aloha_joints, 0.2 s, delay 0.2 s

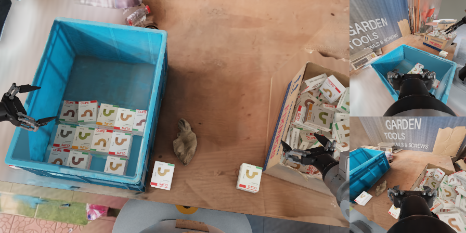R joints -165 25 133 140 103 -41 9, 380 -300 282, 69 25 -68, 32 -95 -3, 102. L joints 151 -19 -131 -99 -51 25 73, 389 430 348, 53 -57 -63, -78 -62 -9, 102. Camera 82 34 1177, 34 4 -94, 11 -99 0
[2.637, -0.325, -2.284, -1.727, -0.895, 0.443, 1.275, 1.00, -2.876, 0.433, 2.318, 2.442, 1.792, -0.723, 0.154, 1.00]

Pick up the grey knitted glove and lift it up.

[2.659, -0.226, -2.333, -1.720, -0.807, 0.496, 1.326, 1.00, -2.974, 0.322, 2.436, 2.464, 1.952, -0.724, 0.353, 1.00]
